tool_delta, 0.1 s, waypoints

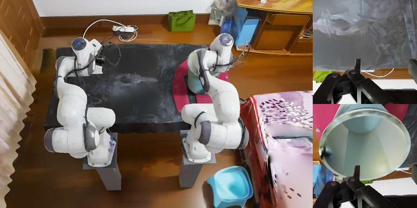R 321 1205 1086, -5 90 44, -100 -6 1, 75. L -349 1221 1059, 1 90 43, -100 2 -2, 70. Camera 1599, 1 84 54, 100 -1 0

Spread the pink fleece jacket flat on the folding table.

R499490503501504509501 L497451529502503500501
